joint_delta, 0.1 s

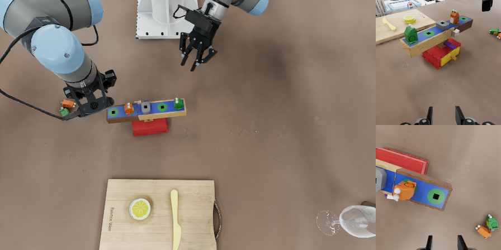R joints 44 -52 97 -114 128 24, 454 -213 150, -27 -7 -96, 38 -92 -5, 41. L joints -6 -110 -103 -133 -62 -41, 317 64 88, 54 -42 -73, -61 -79 0, 38. Camera 848 10 803, -39 5 -92, 5 100 4

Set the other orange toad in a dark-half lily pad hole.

R496355521726439520499 L500500500500500500499
